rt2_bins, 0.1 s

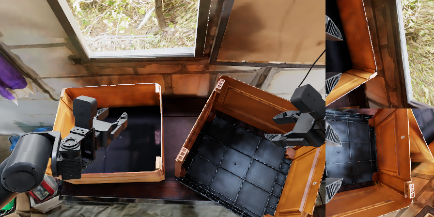R 411 -273 348, 29 43 -85, 85 -53 2, 53. L 456 208 344, 77 -19 -62, -24 -97 0, 55. Camera 152 1 988, 45 8 -89, 4 -100 -6

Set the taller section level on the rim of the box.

0 128 126 128 129 127 125 108 129 124 128 128 128 128 105
